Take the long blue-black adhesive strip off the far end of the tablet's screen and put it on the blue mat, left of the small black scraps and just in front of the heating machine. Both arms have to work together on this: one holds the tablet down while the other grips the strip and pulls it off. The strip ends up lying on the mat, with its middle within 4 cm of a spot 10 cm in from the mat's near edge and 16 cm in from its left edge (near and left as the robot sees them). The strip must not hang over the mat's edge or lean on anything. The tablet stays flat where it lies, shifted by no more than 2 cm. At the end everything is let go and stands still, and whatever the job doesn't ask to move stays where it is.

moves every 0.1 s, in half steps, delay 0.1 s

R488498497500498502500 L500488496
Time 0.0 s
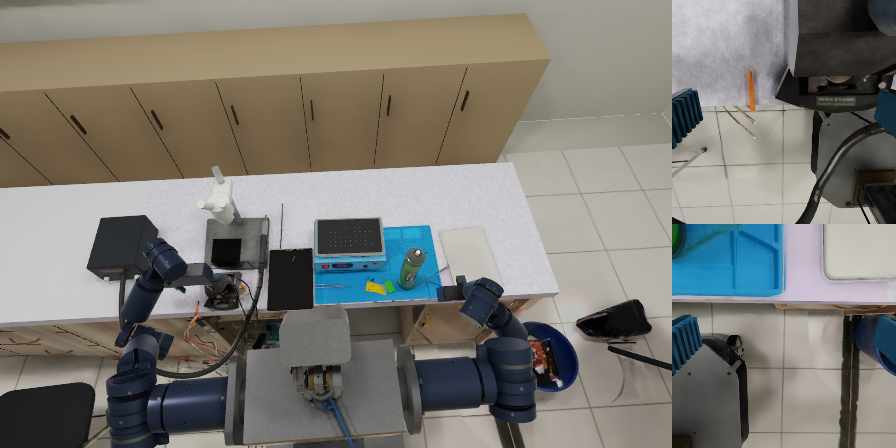C560 R590803355499596529600499507091e624781307 L377801362503600501600497504092e348767316

R480498494497498506500 L505482492
R476498494495498506500e519484510 L505478492e471470505
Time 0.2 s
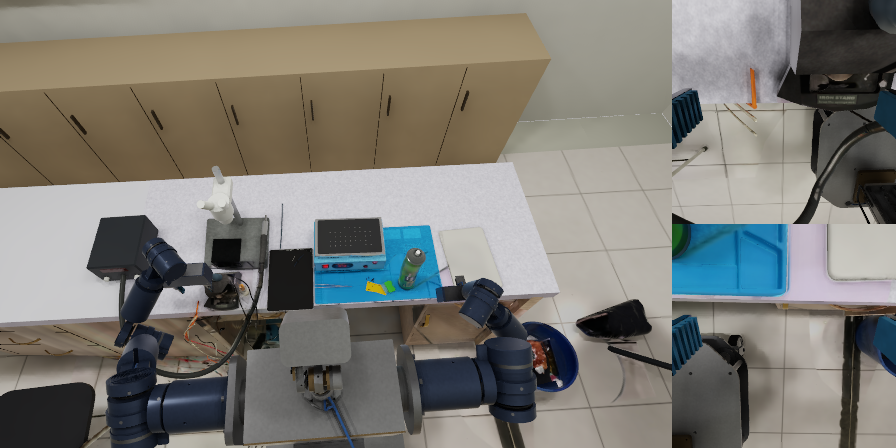C560 R588802355497596528600500508091e624781307 L376800361503600501600497504092e347766316

R474500494497498506495e527476512 L509480487e464466503
R477498492498498504495 L512484483
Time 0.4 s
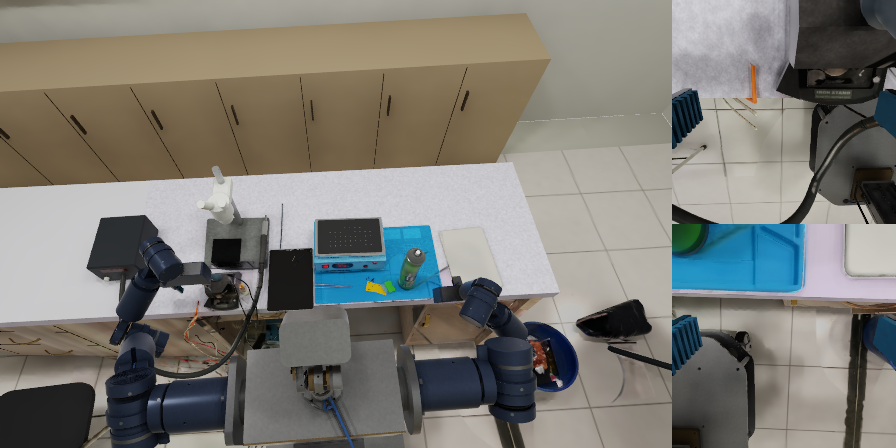C560 R585802354495596527600503509090e624780308 L376797360503600501600497505092e345763317

R475498492498498504500 L514486483
R474498494e515482515 L516486483e478474502
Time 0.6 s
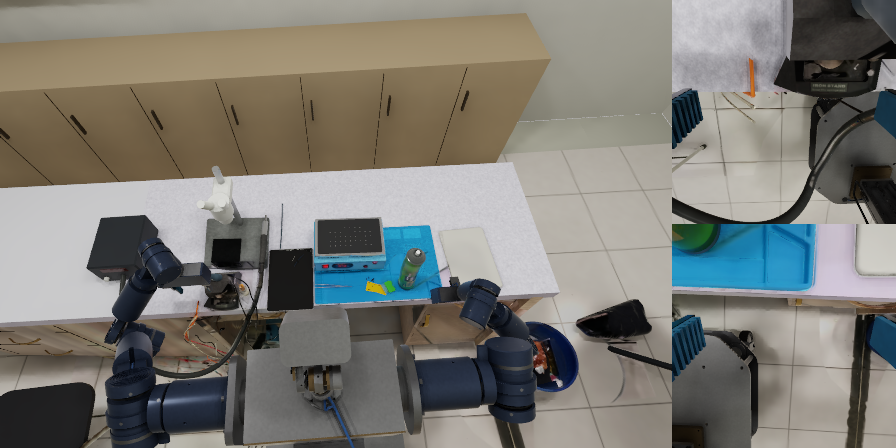C560 R583802354493596527599504510088e625779309 L377795359503600501600497505092e343761317

R478498494498500504500e525474516 L513488485e468466501
R480498496498498504473 L515488487
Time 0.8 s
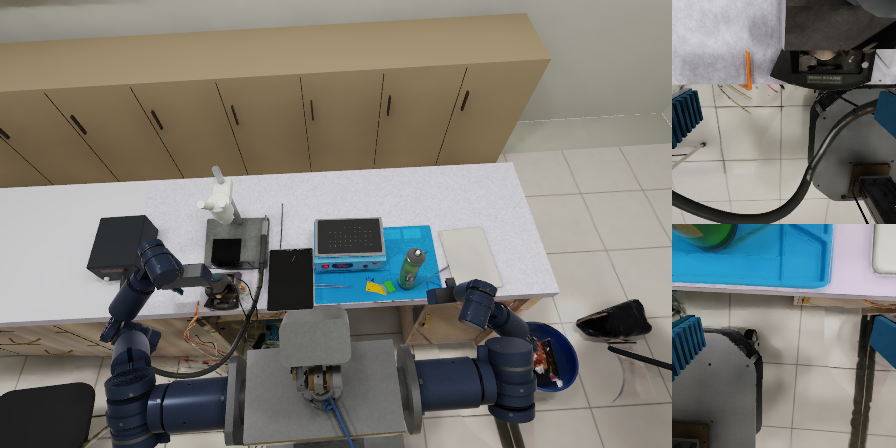C560 R579801353492596526599506511087e626778311 L378793357503600501600497505092e341759317

R474498496498498504473 L521488488
R474500496498498504490e504484518 L523490488e483470509
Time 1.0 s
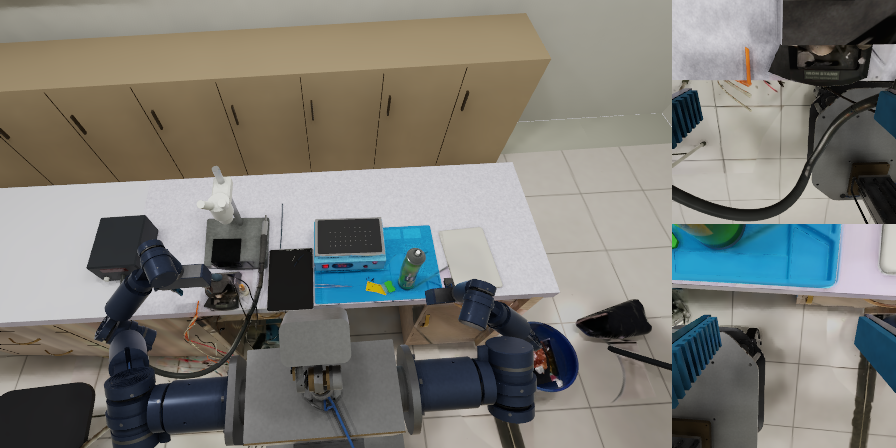C560 R577801352491596526599507512067e627776312 L379792356503600501600497505092e339756318

R474500496e513480517 L523490488e475460508
R480498496498500502500 L519490490
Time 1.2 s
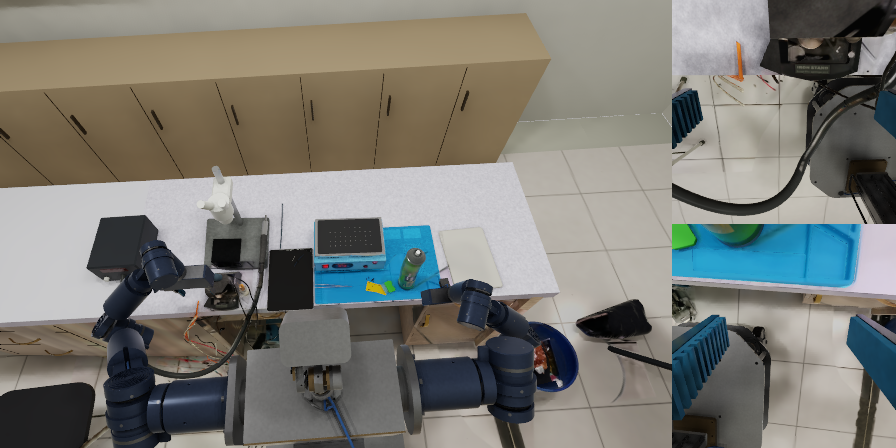C560 R574801352489596525599508513062e627775314 L382790355503600501600497505092e338754319

R476498496498498504473 L525492494
R474500496498498504473 L528496496e495472514
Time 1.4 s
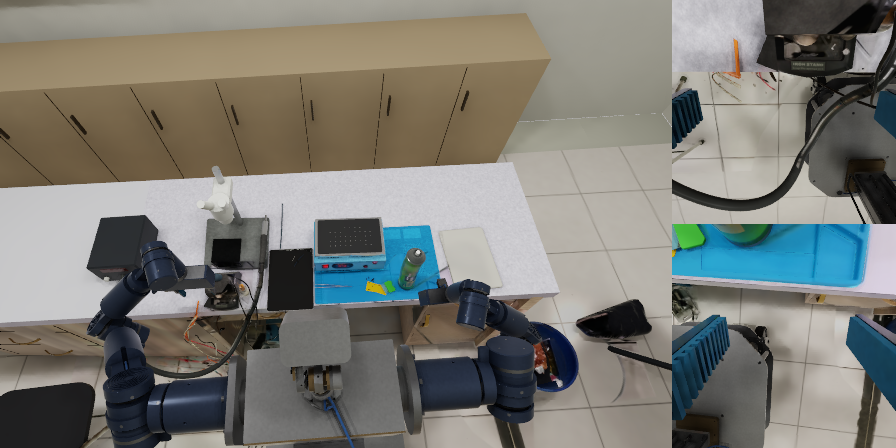C560 R571801351488596525599509514054e626774316 L383789354503600501600497505092e337751320

R474500496498500504490e503486516 L530496497e491464513
R472500496498500504500e507482517 L526494498
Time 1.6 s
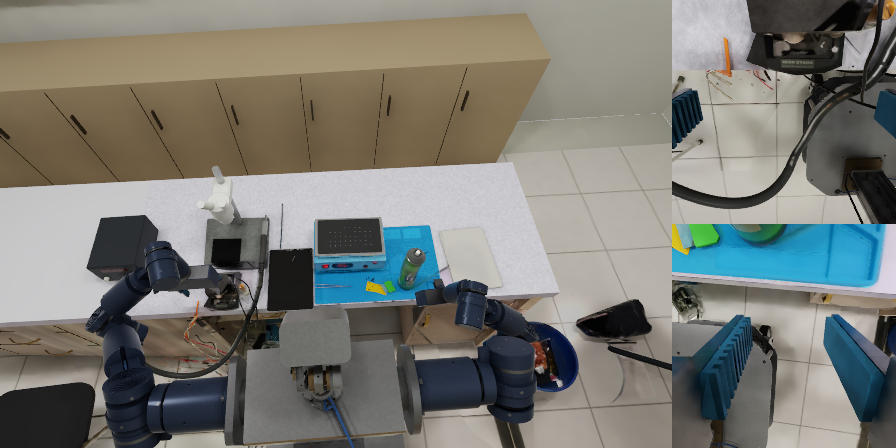C560 R568800351486596524598511515038e625774317 L386788354503600501600497505092e337748321

R478500498498498504500 L526496498
R476500498498498504473 L528498500
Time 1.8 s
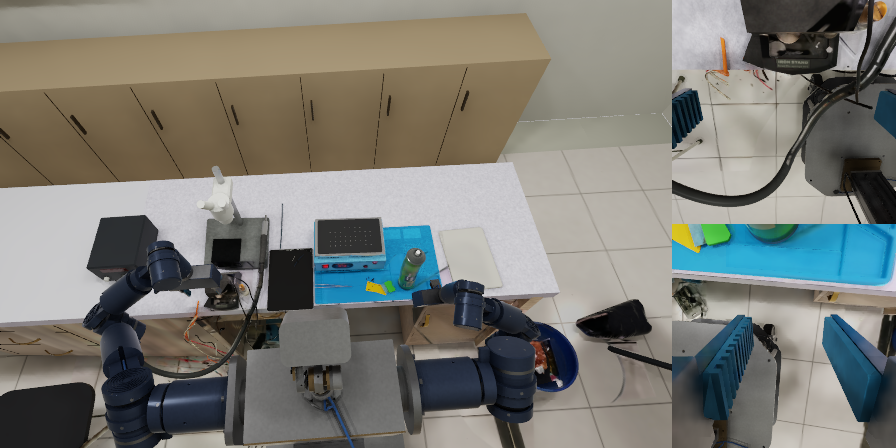C560 R566800350485596523598512515037e625772319 L388787354503600502600497505092e337746322

R474500498498500504473 L530500501e505480514
R472502500498500504490 L532502501e505478514
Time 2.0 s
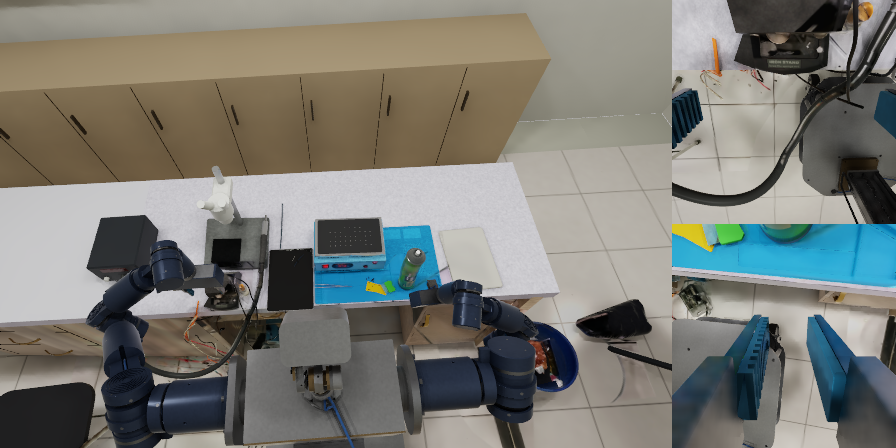C560 R563800350483596523598513516016e624772320 L391787354503600502600496504092e339745324

R472502500498498504500e493494513 L528500502
R476500498e497492512 L528502502
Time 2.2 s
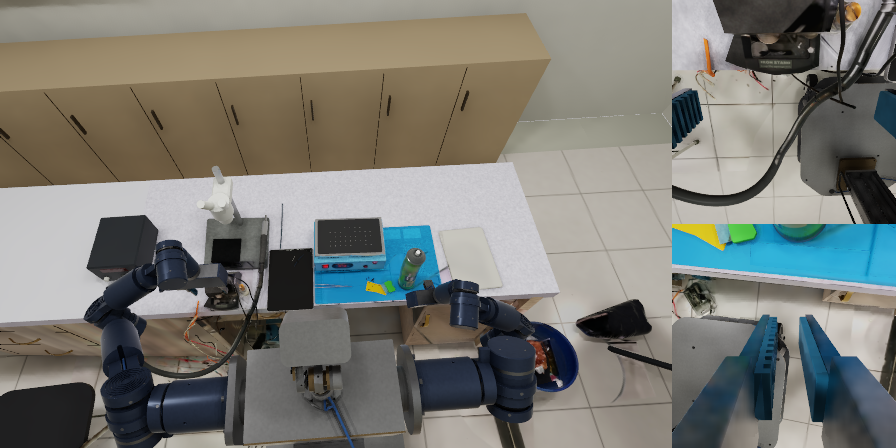C560 R560800350482596522597515517011e622773321 L394787355503600502600497505092e339743326

R478500498498500504488 L530502503
R474502500498498504489 L530502503500504498500
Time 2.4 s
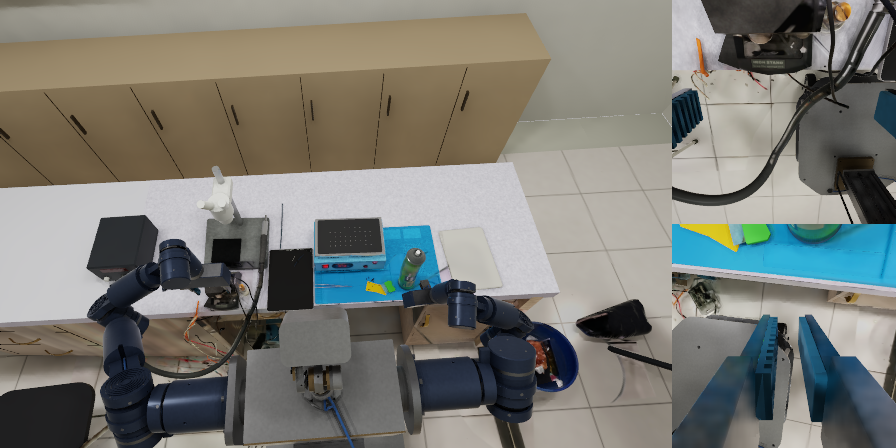C560 R557800349481596522597516518005e622772323 L396786355503600501600497505092e341743327

R472504500498498504500 L530502503500506498500
R472502500 L532502503
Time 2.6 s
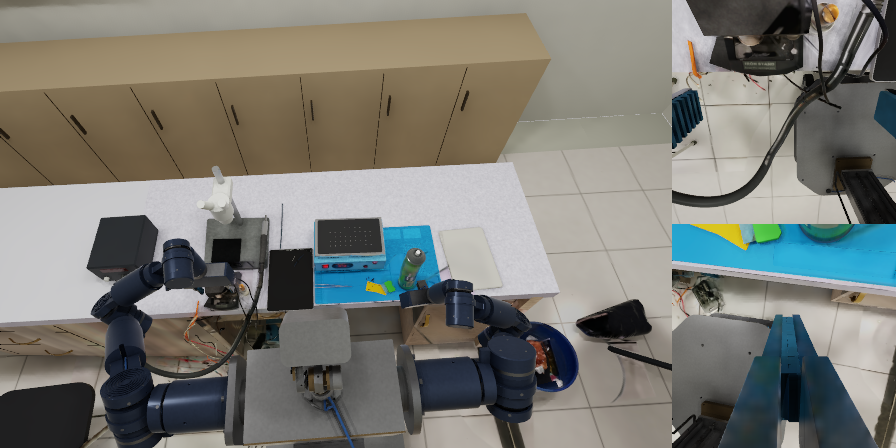C560 R554800349479596521597517519000e620772324 L399786355504600502600496503092e343743328

R476502500498500504500 L530502505498506500500
R476502500498498504500 L528502502500508500468
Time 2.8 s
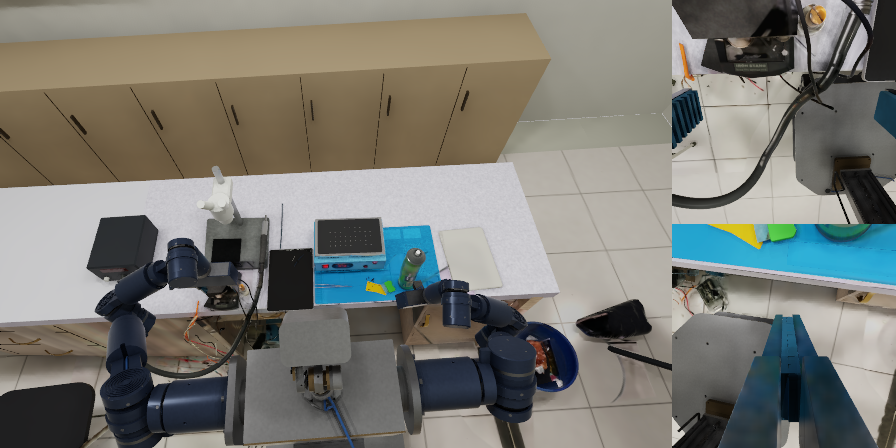C560 R551801349478595520596518520000e618772325 L401786356504600501600496502092e345743330

R474504502498500504500 L530500503500510498468
R472504502498500504500 L530502503500510498485
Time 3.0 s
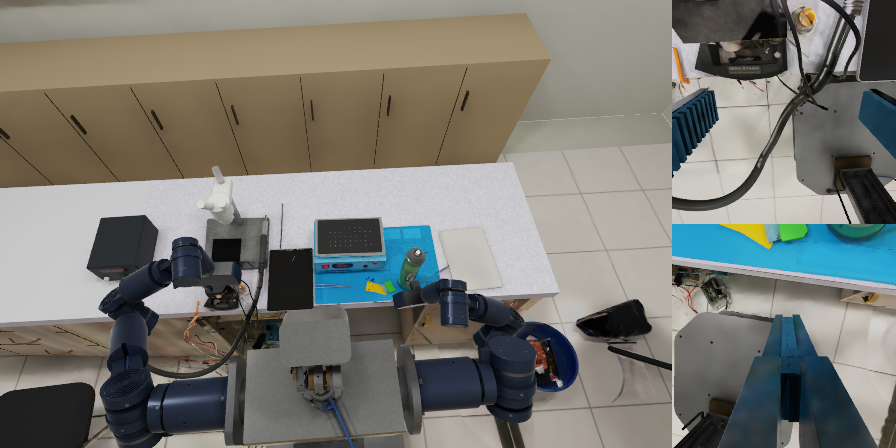C560 R549801349477595519596519521000e616773325 L404786357504600502600496500069e347743331

R474504502498498504500 L530502503500510500500
R476504500498498504500 L528502502500510500500
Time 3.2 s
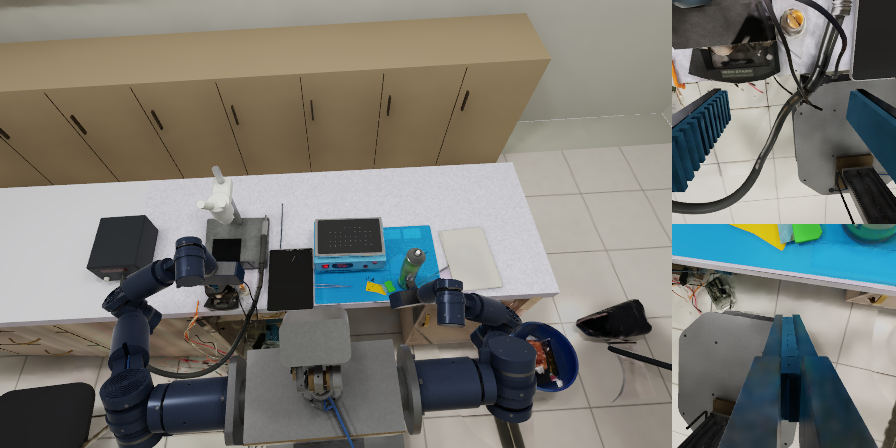C560 R546801349475595518595521521000e615773326 L406786357504600502600496496062e349743333

R476504502498500504500 L530502503500510498500
R474504502498500504500 L530502503500510498500e529514509
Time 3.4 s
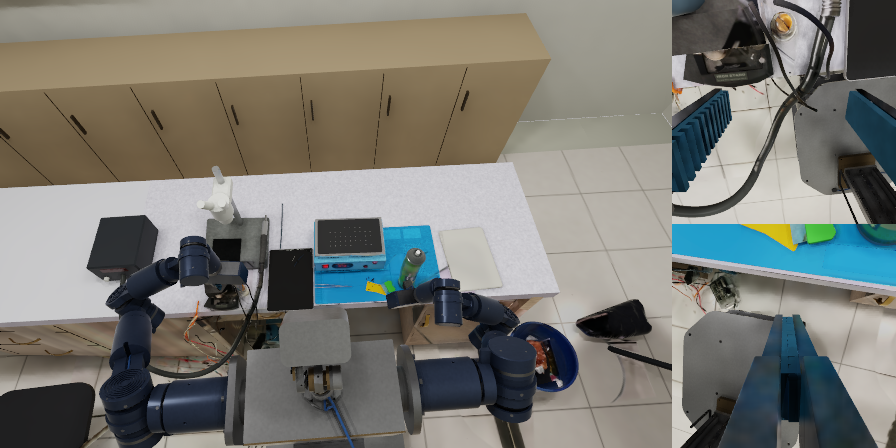C560 R543801349474595518595522522000e613773326 L409786358504600502600497493061e352743334

R474504502498500504500 L530502503500510498500e533516509
R472504502498498504500 L532502505500510498500
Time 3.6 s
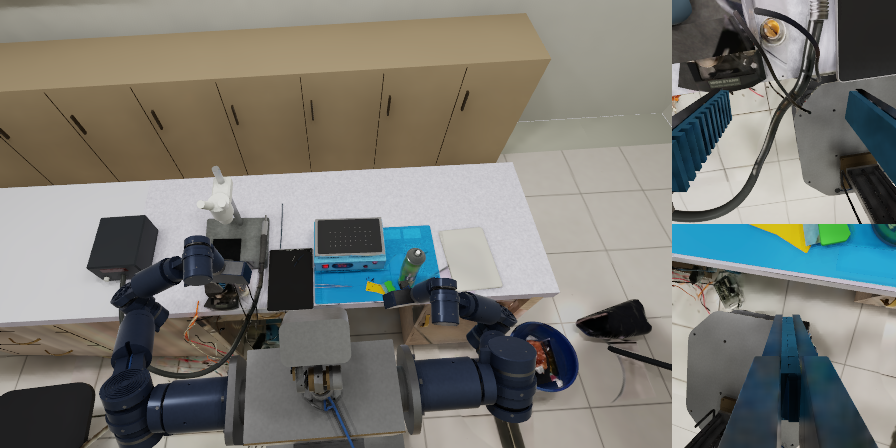C560 R540802349472595517595523523000e611774327 L411785358504600503599496489061e354743335

R476504502498498504500 L530504503500508500500
R476504504 L528504504500510500500
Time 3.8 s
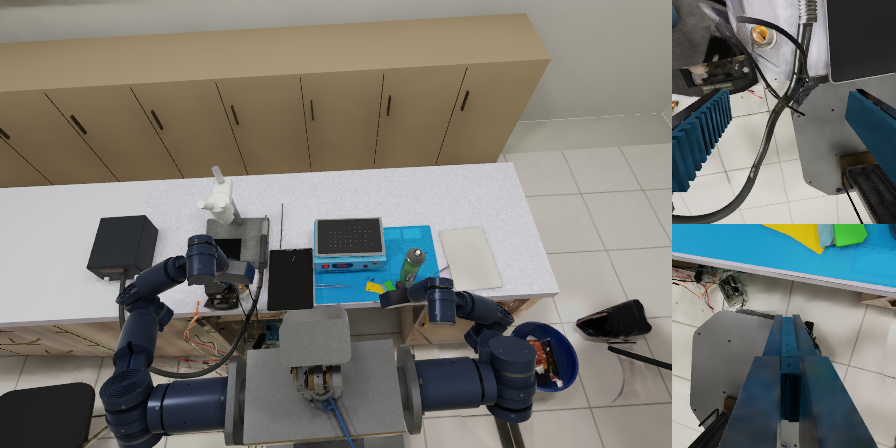C560 R537802349471594516594525524000e610774327 L414786359504600503599496487061e357744336

R474504504 L528506506500510498500
R474504502e468510501 L529506509500510498500
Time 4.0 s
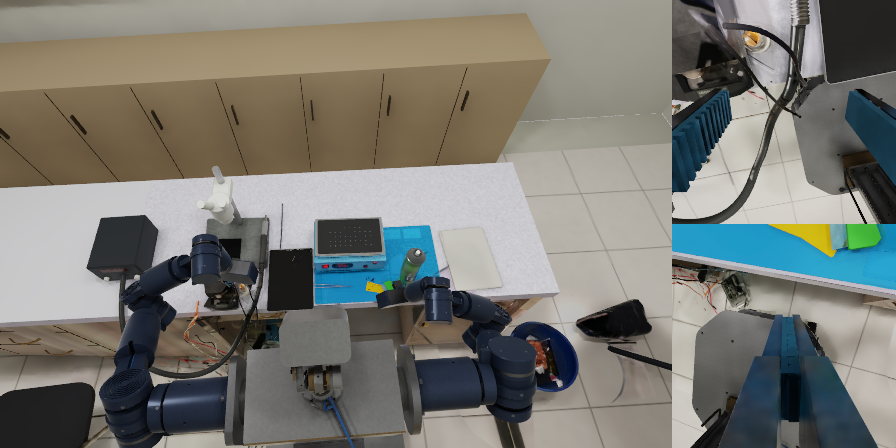C560 R534802349470594516594525524000e608774328 L416786360504600503599496484061e359744337

R474504502e468512499 L529506509500510498500e532514507
R476504502 L528506506500510498500e532518505
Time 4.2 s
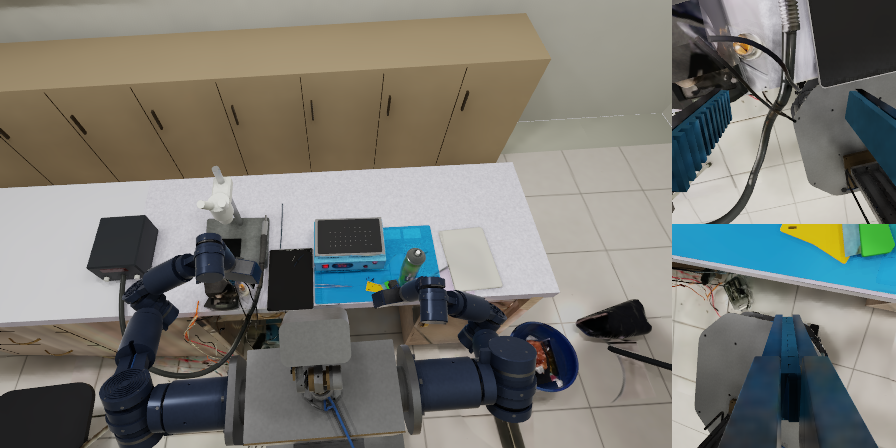C560 R531802350470594517594526524000e605775329 L419786361505600504598496480061e361744337

R476506504 L526508506500510500500
R474506504 L525510510500510500500
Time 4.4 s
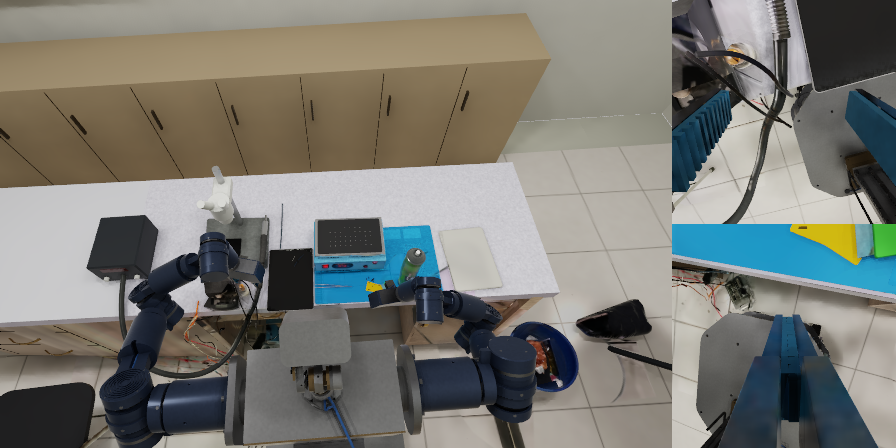C560 R529803350470594516594525525000e602775329 L421786362505600504597496477061e364745338

R474506504 L525510512500510498500
R474506504 L525512510500510498500
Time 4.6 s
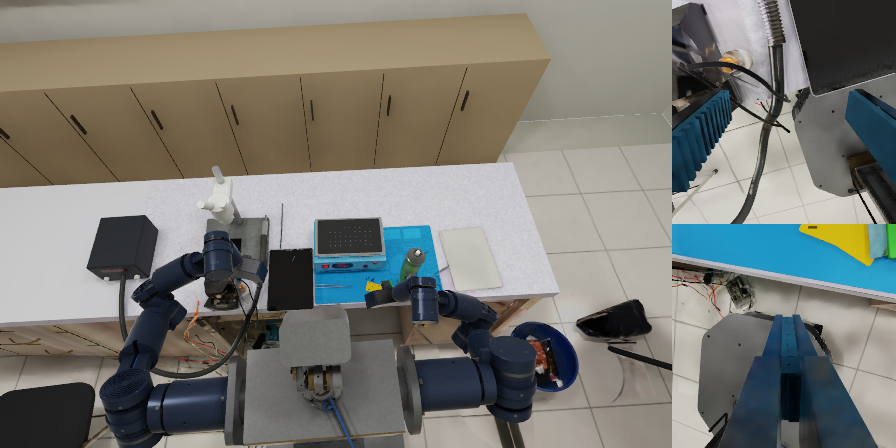C560 R526803350470594516594525524000e600775329 L423788363505600504597496474061e365746338

R476504504 L523510510500508500500e528518500
R476504504 L523512512500508500500e530520499
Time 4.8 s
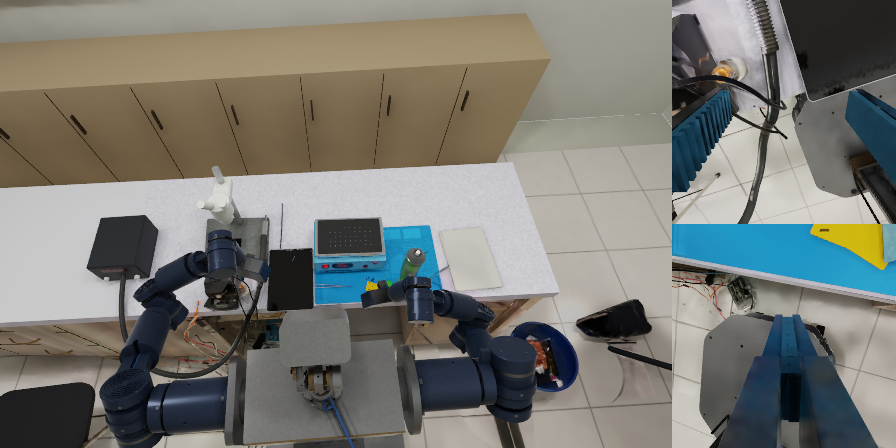C560 R523804350470594516594525524000e597775330 L425788365505600505596497471061e367746339

R476506504 L523514512500510498500
R473506506 L521514514500510498500
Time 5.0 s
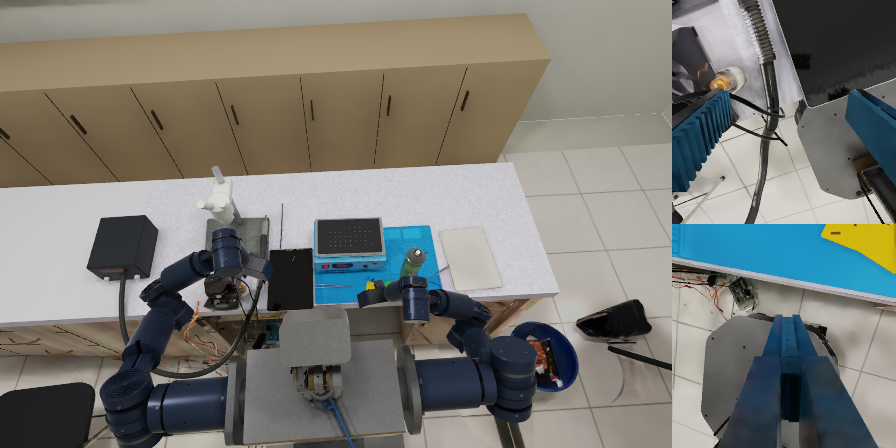C560 R520804350470594516594525525000e595775331 L427789367505600505595497468061e370747339

R473506506 L521514514500510498500
R476506504 L519514512500508498500e524518498
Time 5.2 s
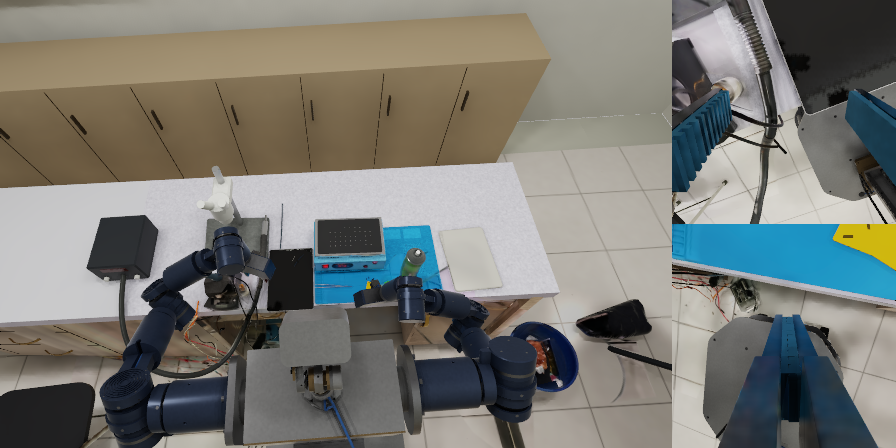C560 R517805351470594516594525525000e593775331 L428790369506600505594497465061e371748339

R476506504 L519514514500508500500e526522496
R475506506 L519516514500510500500
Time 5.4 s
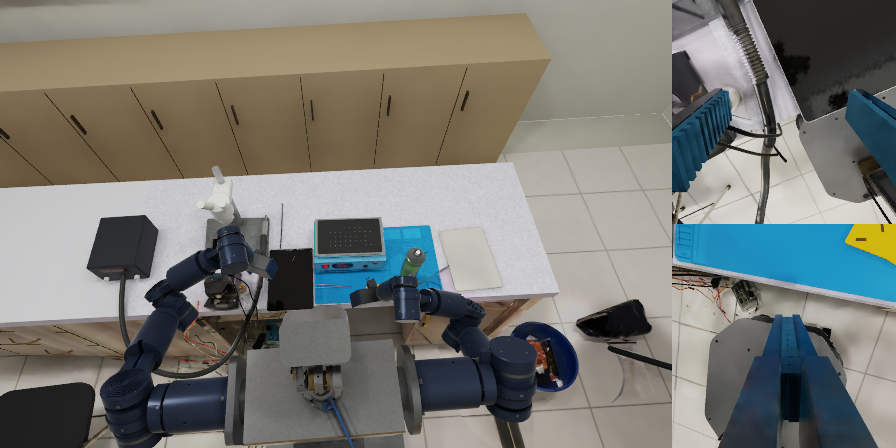C560 R515805351470594516594525525000e591775332 L430791371506600506593497462061e373749339

R473506506 L519516514502510498500
R473506506 L519516516500510498500
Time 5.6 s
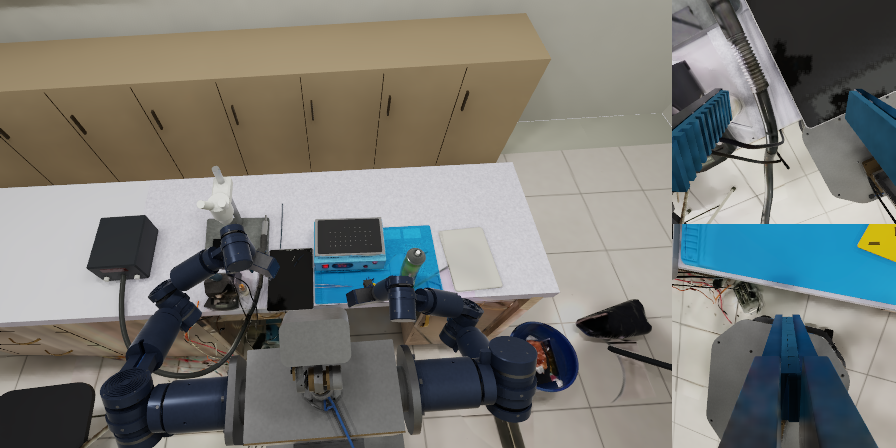C560 R512806351470594516594525525000e589774332 L431793372506600506591497459061e375749339

R477506506 L517516514500510498500e524518496
R477506506 L517514514500508498500e529522495
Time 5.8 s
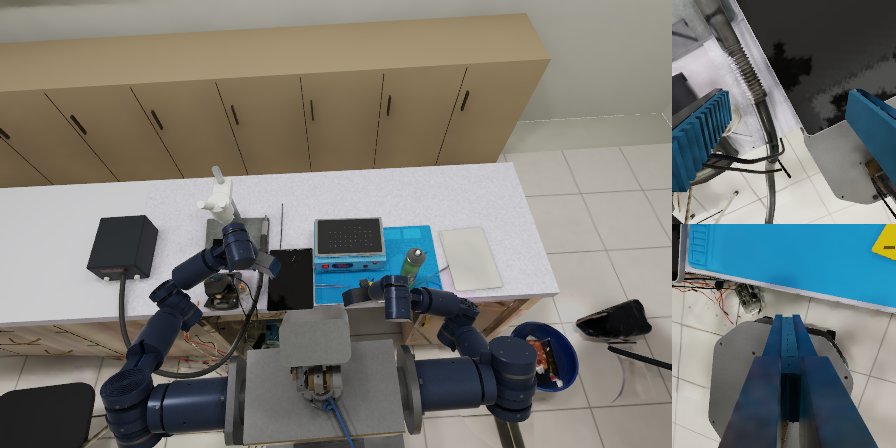C560 R509806352470594516594525525000e587774333 L432794374506600506590497456061e376750339

R475506506 L519516512500510500500
R473506506 L519516516500510500500
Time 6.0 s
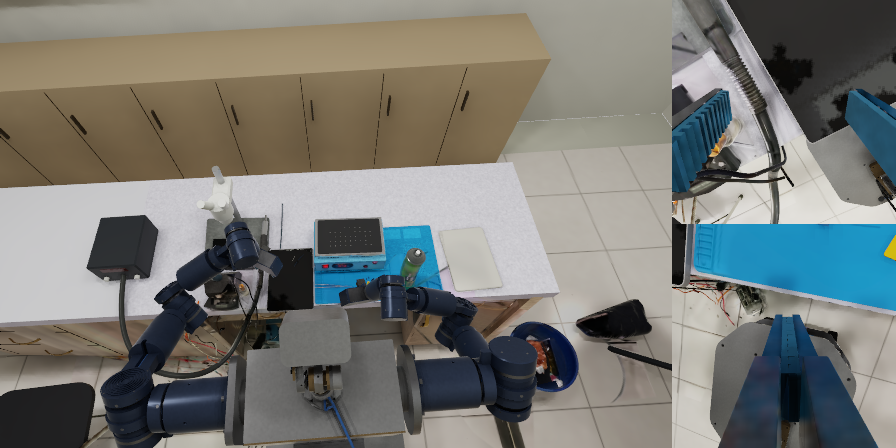C560 R506807352470594516594525525000e585773333 L433795376506600507589497454061e378751339

R473508506 L519516516500510498500
R475506506 L517514514500508498500e522514496
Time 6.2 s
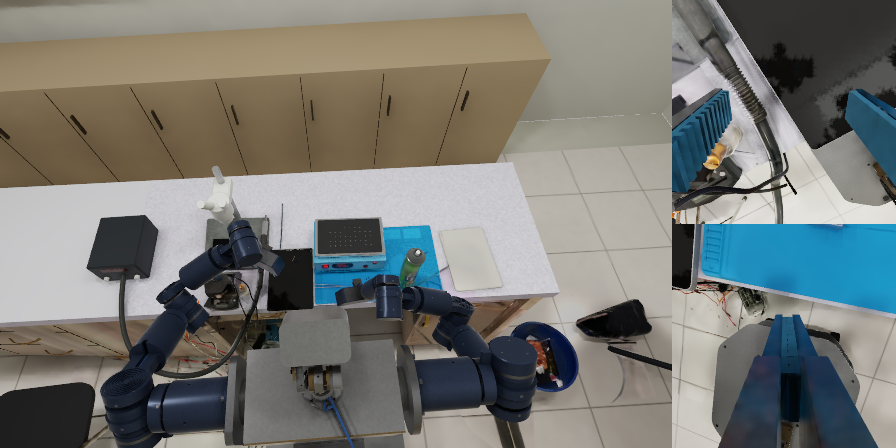C560 R504807353470594516594525524000e583773333 L435797378507600506587497451061e380752339

R477506506 L517514514500508500500e527516494
R475506506 L519518514500510500500
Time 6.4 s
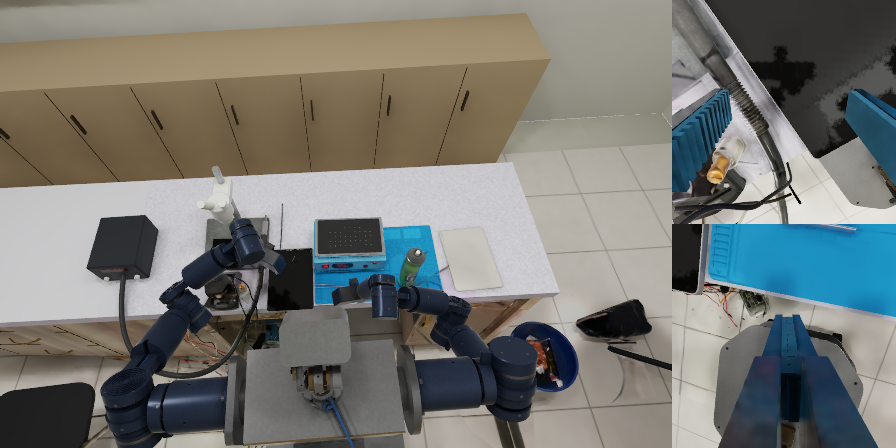C560 R501808353470594516594525524000e581772334 L436798380507600507585498448061e382752339

R473508508 L519518514500510498500
R473508508 L517516516500510498500
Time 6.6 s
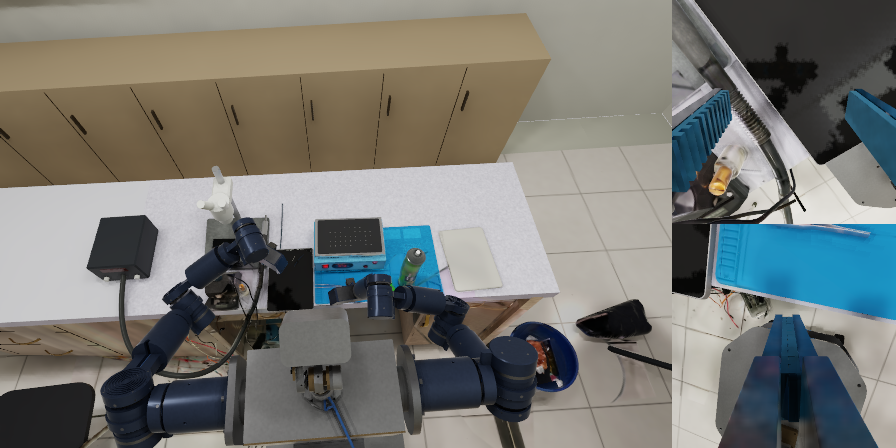C560 R498808354470594516594525524000e579772334 L437800382507600507584498445061e383752339

R477506506 L517514514500510498500
R477506506 L517514514502508498500e522508496
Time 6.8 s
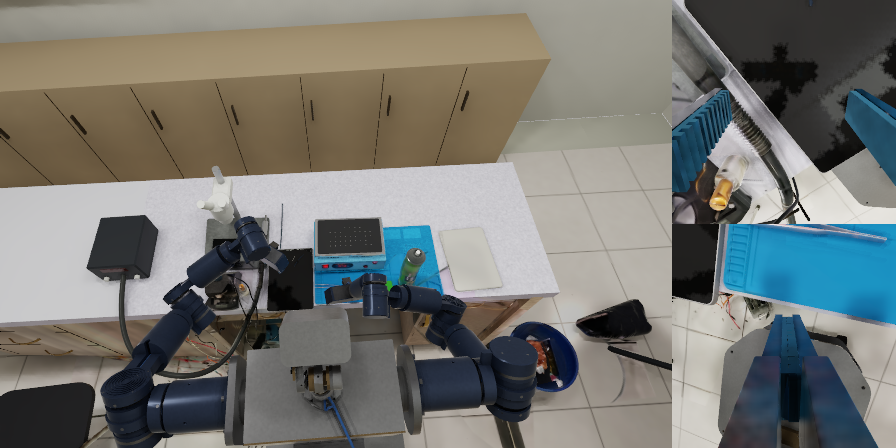C560 R495809355470594516594525524000e576771334 L438801383508599506582497443061e384752339

R475508506 L519516514502510500500e526510496
R473508506 L521518514500510500500
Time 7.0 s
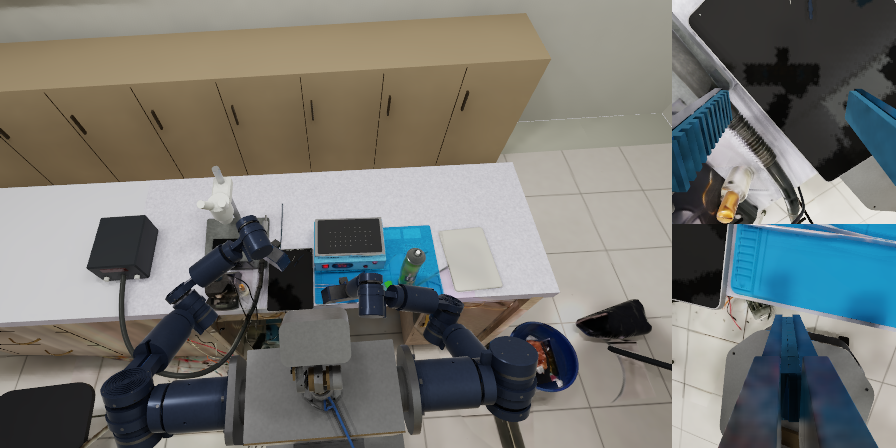C560 R493809355470594516594525524000e574771334 L439802386508599508580499440061e386752339

R473506508 L519516516500510498500
R477506508 L517514514500510498500
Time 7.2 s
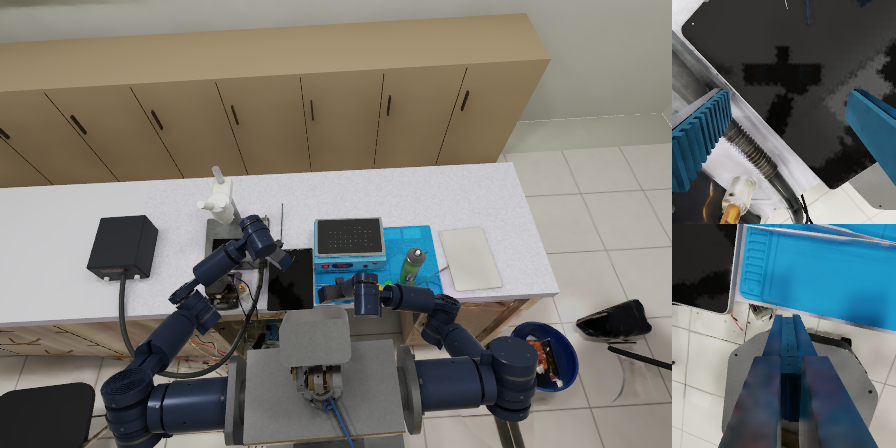C560 R490810356470594516594525524000e572770334 L441804387508599507578499437061e388752339

R477506506e479502492 L517514514500508500500
R475506506e477500492 L519514514500510500500
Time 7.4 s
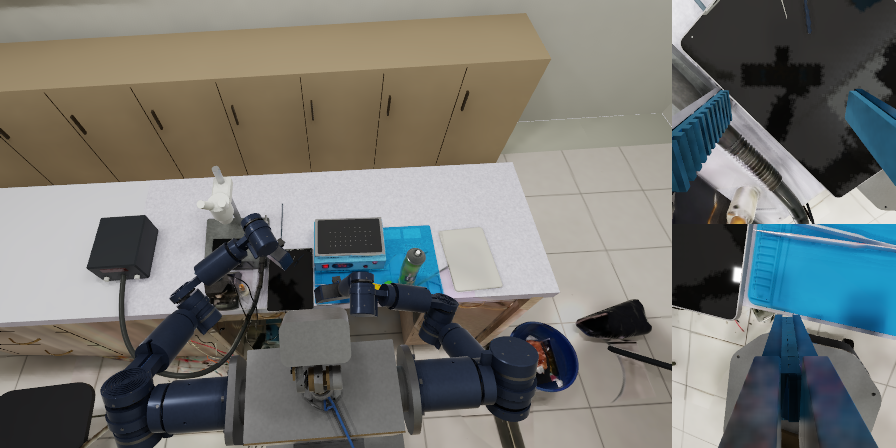C560 R487810357470594516594525524000e570769334 L442805389508599507576498435061e388752339

R473508506 L519516514500510498500e524504496
R475508506 L519516514500508498500e524506496
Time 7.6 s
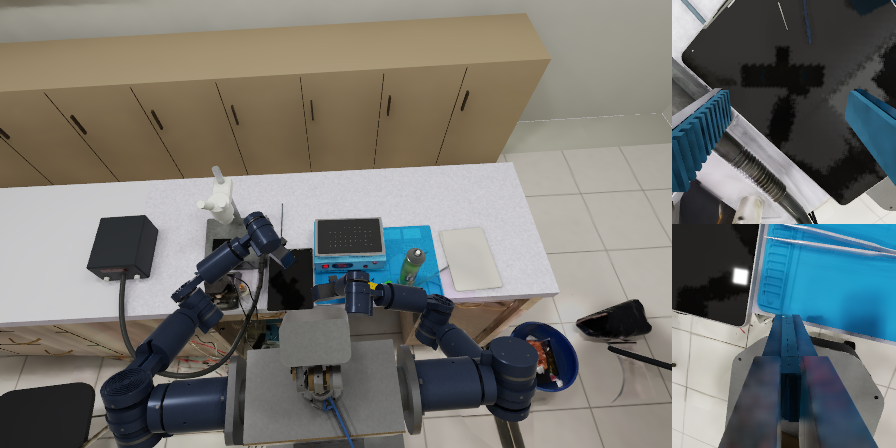C560 R484811357470594516594525524000e568769334 L443806391508599508574499433061e390751339

R478506504 L519514514500508498500
R488504503 L513508507500506498500
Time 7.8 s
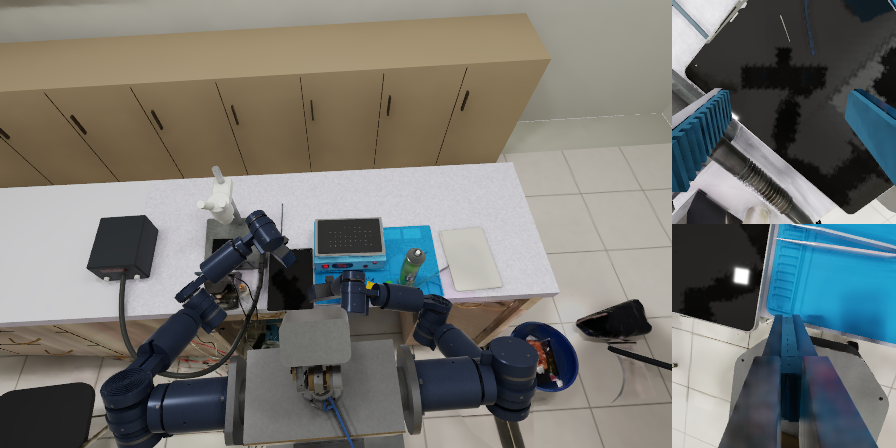C560 R482812358470594516594525524000e566769334 L444808393509599508572499431061e392751339

R490504503 L512508505500506500500
R486506505 L513512507500508500500
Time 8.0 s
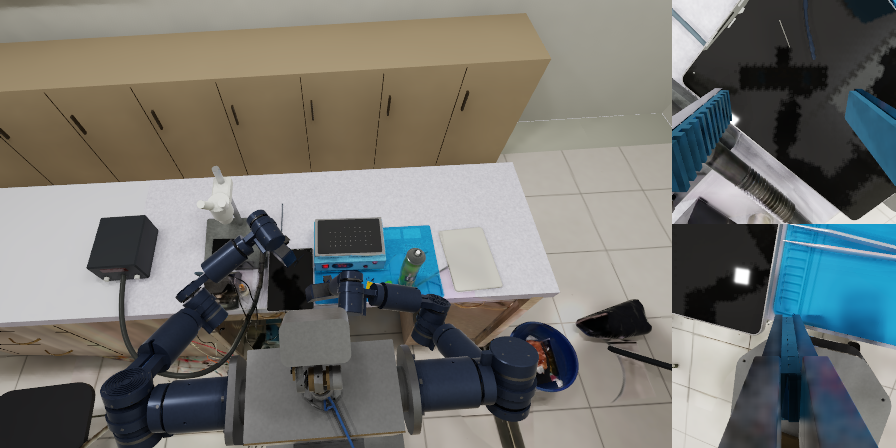C560 R480812358470594516594526524000e564768334 L445809394509599508571499430061e393750339

R484506505 L515512507500506498500
R486506505 L513510507500506498500
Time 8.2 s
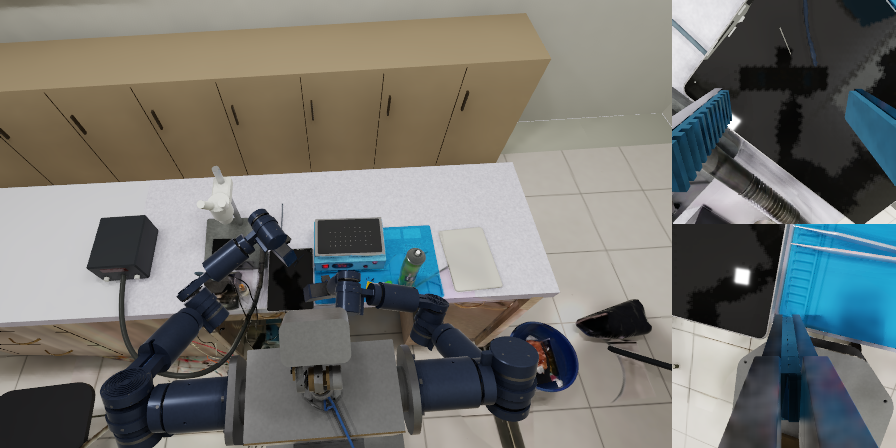C560 R479812358470594516594525524000e563767334 L445810395509599508570499428061e394750340

R488504505 L512508505500506500500
R490504503 L512508505500506500500
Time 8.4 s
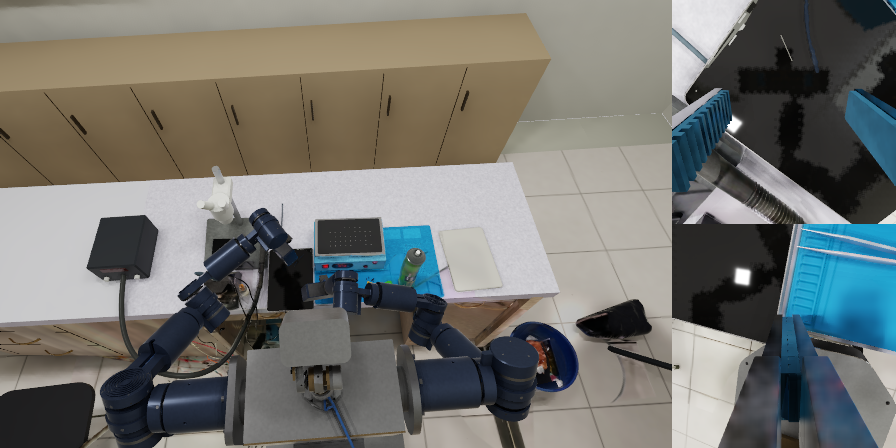C560 R477812359470594516594525524000e562767333 L446810396509599508568499427061e395749340

R492506503 L512508505
R492506503 L512508503500504498500e514506495
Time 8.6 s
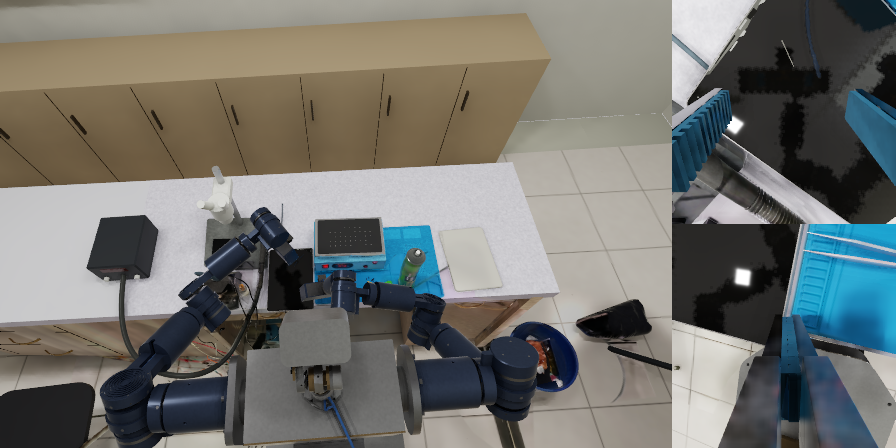C560 R476813359470594516594525524000e561766333 L447811397509599508567499426061e396748340

R492504501 L512508501e512508495
R494504501 L512506503500504500500
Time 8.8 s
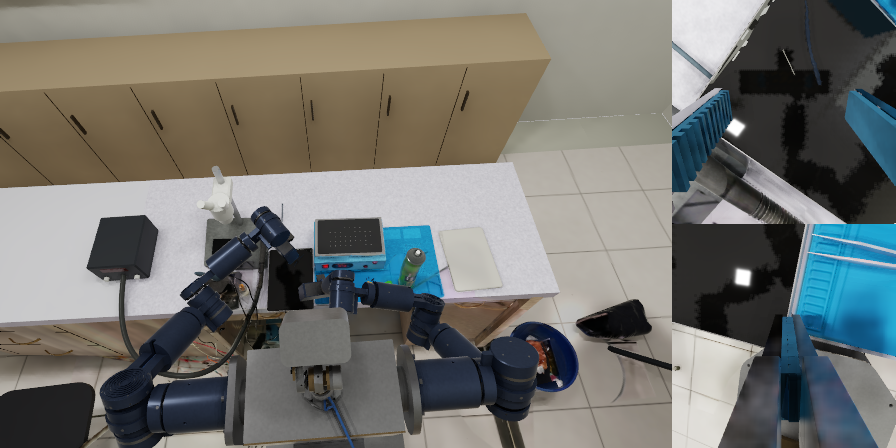C560 R475813359470594516594525524000e560766333 L447811398510599509566500425061e397748340

R496504504 L508506501
R496504504 L508508499500504498500
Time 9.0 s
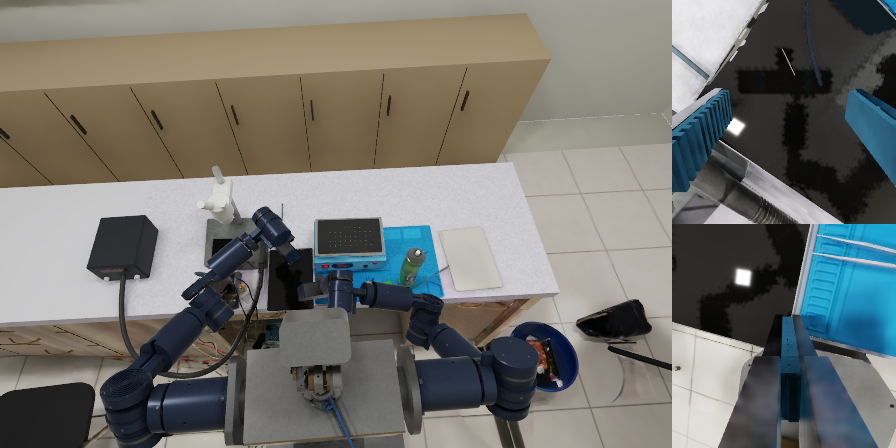C560 R474813359470594516594525524000e559766333 L447812398510599508566500425061e398748340

R496502502 L510506501500506498500
R496502502 L508506499
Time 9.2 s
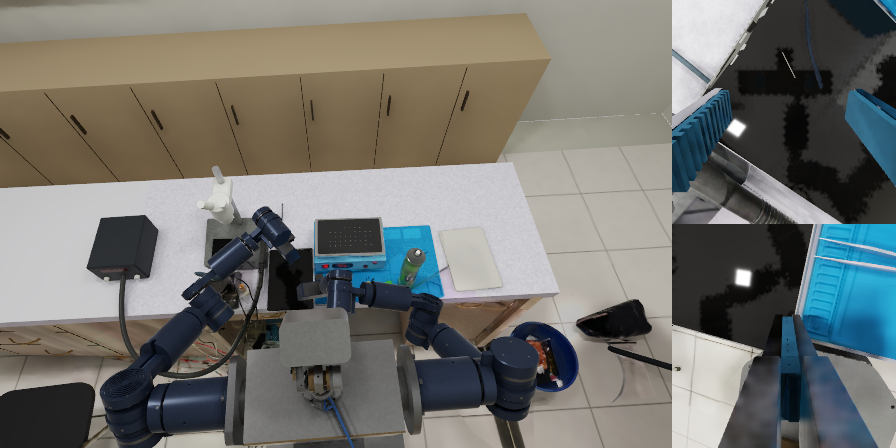C560 R473813360470594516594525524000e559765333 L448812399510599508565500424061e398748340

R498504502 L506506499500504500500
R498504502 L508506499
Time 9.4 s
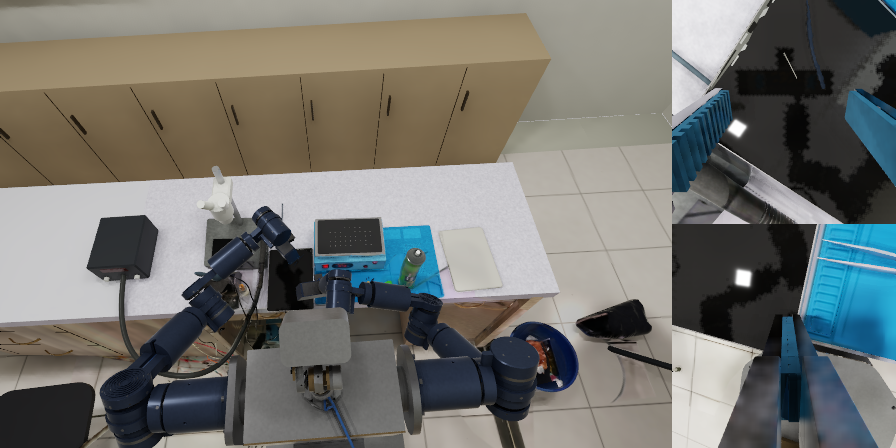C560 R473813360470594517594525524000e558765333 L448812399510599508564500423061e398748340

R498504502e503494506 L510506501500504500500
R496504502e503492508 L510506501500506500500
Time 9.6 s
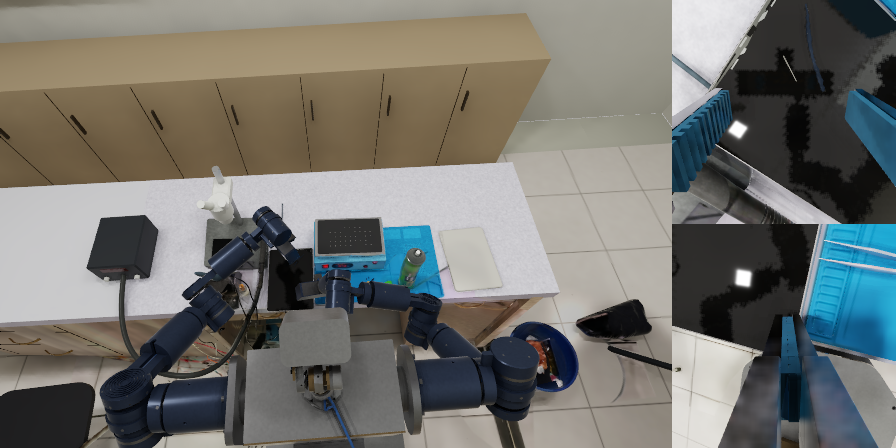C560 R472813360470594517594525524000e558765333 L448812400510599508563500423061e398748340

R498502502 L508504499
R498504502 L508506499500504498500
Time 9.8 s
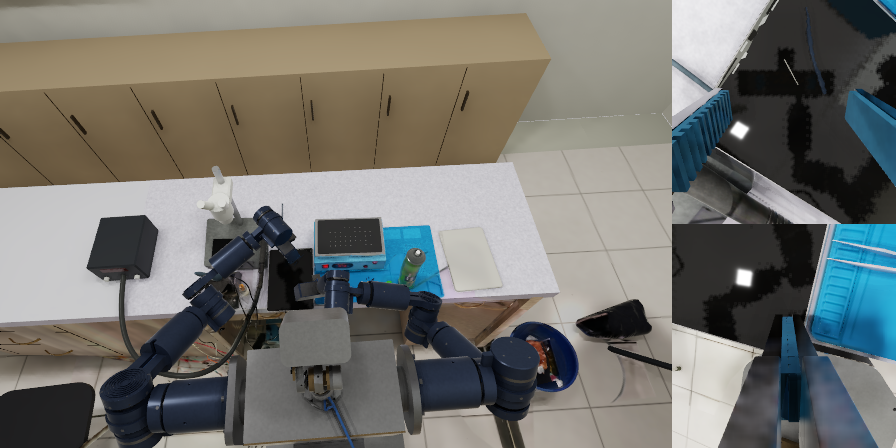C560 R471813360470594517593525525000e558764334 L448813400510599508562500422061e399747340

R498504502 L508506499
R498504504 L508506499500504500500
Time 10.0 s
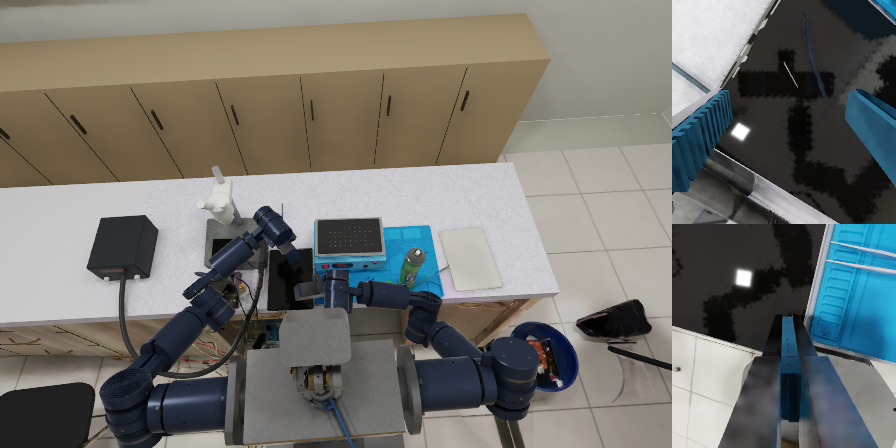C560 R471813360470594517594525524000e558764334 L449813400511599509562500421061e399747340

R496504502 L508506499500506500500
R496502502 L510506501
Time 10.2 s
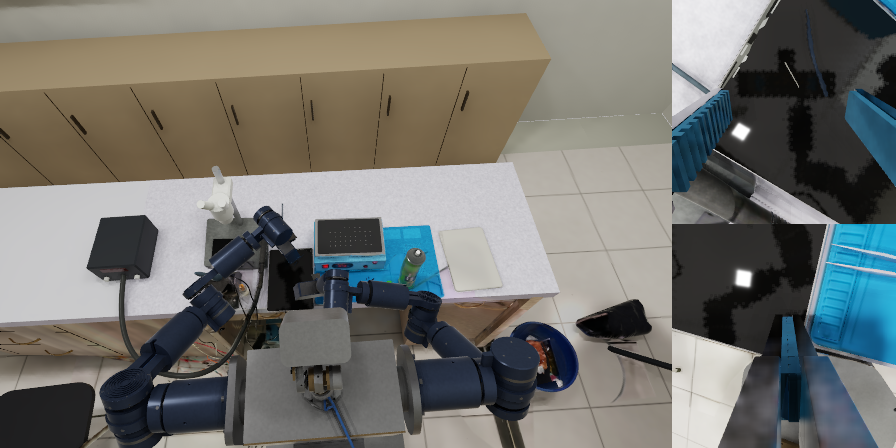C560 R471814360470594517594525524000e558763334 L449813401510599509561501421061e399747340

L508504499
L508502497
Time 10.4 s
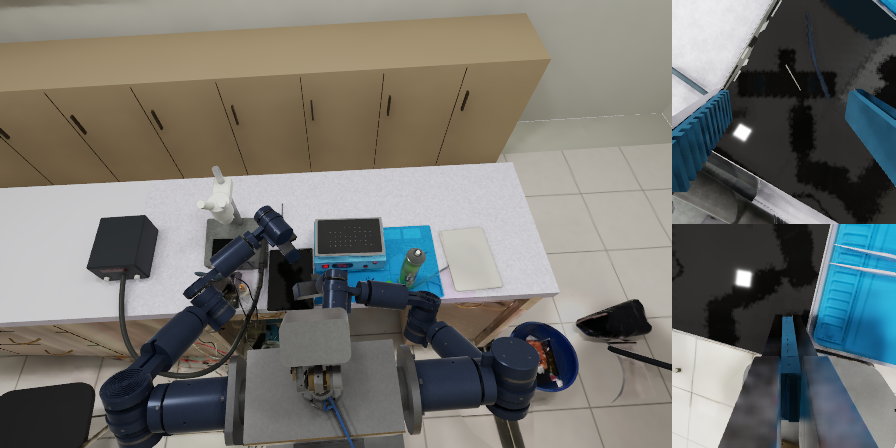C560 R470814360470594517594525524000e557763334 L449813401510599509560501420061e399746340

L506504497
L506504497
